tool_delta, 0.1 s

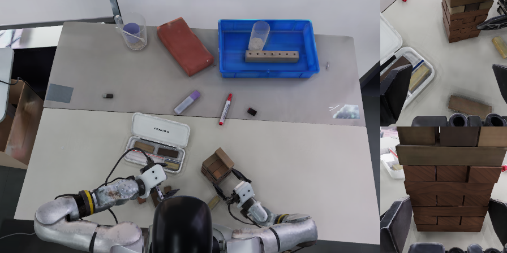R 103 1050 241, -63 15 76, 77 1 64, 70. L -63 977 222, 73 58 37, 45 0 -89, 80. Camera 1086, 0 93 37, 100 0 0

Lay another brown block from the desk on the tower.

R500500500500500500487 L442514471493490503501
